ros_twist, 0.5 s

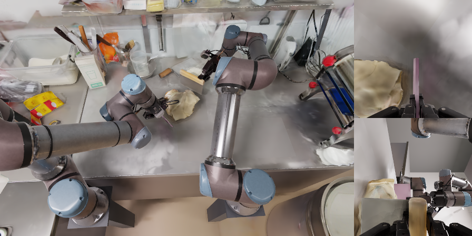R 576 -199 142, -73 68 -4, -2 3 100, 28. L 390 22 110, 20 -24 -95, -55 77 -32, 6. Camera -143 -31 923, 53 -3 -85, -6 -100 0

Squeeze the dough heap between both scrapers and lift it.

right_twist: {linear: {x: 0.002, y: 0.002, z: 0.001}, angular: {x: 0.02, y: 0.00, z: 0.00}}
right_gripper: {position: 0.000}
left_twist: {linear: {x: 0.003, y: 0.000, z: 0.000}, angular: {x: -0.02, y: 0.01, z: 0.01}}
left_gripper: {position: 0.000}
